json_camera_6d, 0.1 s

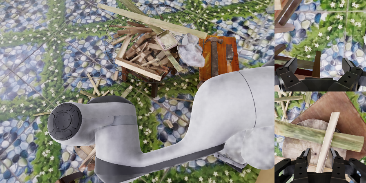R -140 157 611, -1 31 95, 91 40 -12, 36. L -113 413 557, 3 41 91, 79 55 -27, 85. Camera 987, -2 -38 -92
{"right": {"position": [-0.140, 0.157, 0.611], "rotation": [0.415, -0.863, 0.289, 0.910, 0.399, -0.117], "gripper": 0.036}, "left": {"position": [-0.113, 0.413, 0.557], "rotation": [0.608, -0.731, 0.309, 0.793, 0.547, -0.268], "gripper": 0.085}}

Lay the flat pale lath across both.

{"right": {"position": [-0.125, 0.125, 0.604], "rotation": [0.237, -0.914, 0.331, 0.971, 0.214, -0.103], "gripper": 0.036}, "left": {"position": [-0.113, 0.413, 0.557], "rotation": [0.608, -0.731, 0.309, 0.793, 0.547, -0.268], "gripper": 0.085}}
